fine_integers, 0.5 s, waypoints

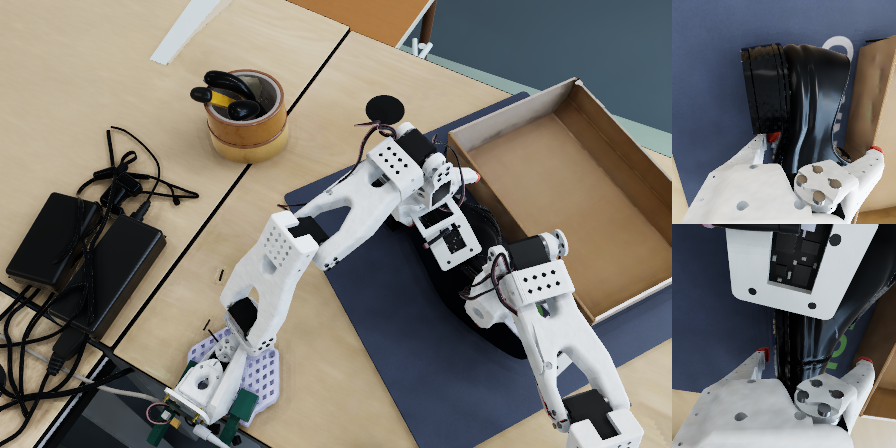R 172 -34 60, 5 -1 -100, 93 -36 5, 70. L 250 86 54, 15 -5 -99, 82 -55 16, 83. Camera -140 -5 695, 44 23 -87, 48 -88 1
17205,-3377,6035,25631,17531,538,7044,24992,8607,5390,26590,14292,1659,8286

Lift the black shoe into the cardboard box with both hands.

17380,-3280,5035,25631,17531,538,7047,24914,8336,5190,26590,14292,1659,8230
